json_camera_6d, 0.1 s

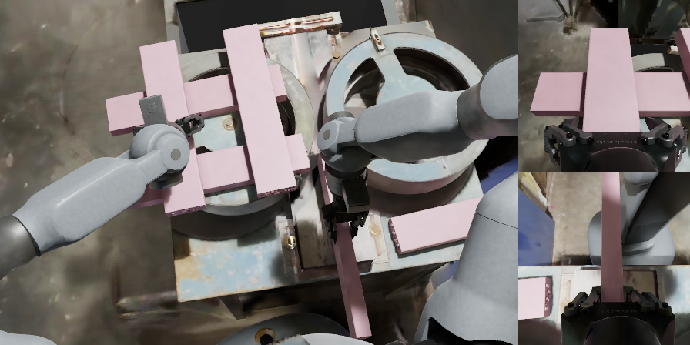R 181 144 1151, 8 66 74, -99 14 -2, 31. L -192 -111 1176, -9 -28 96, 98 -21 3, 101. Camera 1255, 0 -32 -95
{"right": {"position": [0.181, 0.144, 1.151], "rotation": [0.118, 0.735, -0.668, -0.990, 0.141, -0.021], "gripper": 0.031}, "left": {"position": [-0.192, -0.111, 1.176], "rotation": [-0.194, -0.938, -0.288, 0.977, -0.212, 0.029], "gripper": 0.101}}

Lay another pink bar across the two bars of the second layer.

{"right": {"position": [0.181, 0.144, 1.151], "rotation": [0.118, 0.735, -0.668, -0.990, 0.142, -0.019], "gripper": 0.000}, "left": {"position": [-0.192, -0.109, 1.176], "rotation": [-0.196, -0.939, -0.281, 0.977, -0.212, 0.030], "gripper": 0.101}}
